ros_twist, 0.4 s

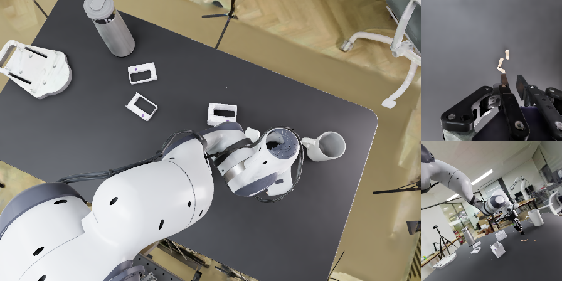R 548 -278 56, -6 -11 -99, 100 -7 -5, 20. Camera 400 -163 964, 18 9 -98, 47 -88 0

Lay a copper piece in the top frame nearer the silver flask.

twist: {linear: {x: -0.018, y: 0.019, z: -0.037}, angular: {x: -0.32, y: 0.03, z: -0.35}}
gripper: {position: 0.020}
